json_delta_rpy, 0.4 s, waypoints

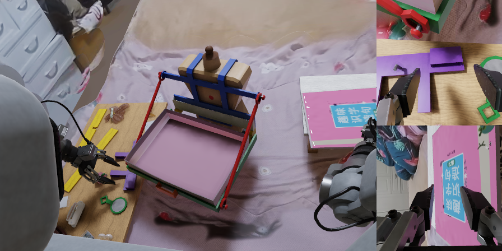R 542 -435 201, 87 -30 -40, -42 1 -91, 34. L 418 308 108, 8 -55 -83, -99 -13 0, 61. Camera 1 -193 860, 61 29 -74, 19 -96 -22

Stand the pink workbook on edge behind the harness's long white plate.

{"right": {"position": {"x": -33.8, "y": 2.2, "z": -67.0}, "rotation": {"roll": 2.1, "pitch": -16.0, "yaw": -1.1}, "grip": 0.34}, "left": {"position": {"x": 0.0, "y": 0.1, "z": 0.0}}}
